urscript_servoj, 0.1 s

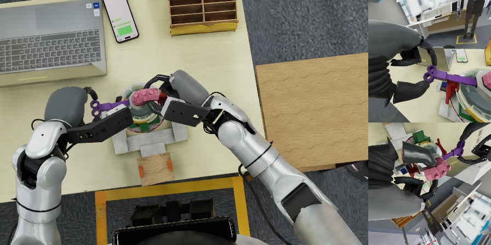R joints -26 -9 39 -81 14 8 -3, 404 5 283, 2 96 -27, 100 -2 3, 25, tips 67 96 114, 67 124 144, 46 91 76, 21 106 83, 1 113 79. L joints -14 -3 -15 -113 -60 -56 25, 391 133 265, 8 -25 -96, -99 -9 -6, 35, tips 59 -108 101, 59 -148 127, 32 -104 59, 13 -114 66, -8 -116 61. Camera 140 -43 1233, 20 -2 -98, -12 -99 0
servoj([-0.4482, -0.1517, 0.6735, -1.4158, 0.2517, 0.1480, -0.0499]) # right
rq_move(190) # right
set_thumb([0.067, 0.096, 0.114]) # right
set_index([0.067, 0.124, 0.144]) # right
set_middle([0.046, 0.091, 0.076]) # right
set_ring([0.021, 0.106, 0.083]) # right
set_little([0.001, 0.113, 0.079]) # right
servoj([-0.2472, -0.0570, -0.2693, -1.9799, -1.0479, -0.9860, 0.4439]) # left
rq_move(171) # left
set_thumb([0.059, -0.108, 0.101]) # left
set_index([0.059, -0.148, 0.127]) # left
set_middle([0.032, -0.104, 0.059]) # left
set_ring([0.013, -0.114, 0.066]) # left
set_little([-0.008, -0.116, 0.061]) # left

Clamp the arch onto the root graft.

rq_move(255) # right
servoj([-0.2500, -0.0620, -0.2741, -1.9726, -1.0533, -0.9831, 0.4485]) # left
rq_move(201) # left
set_index([0.059, -0.147, 0.127]) # left
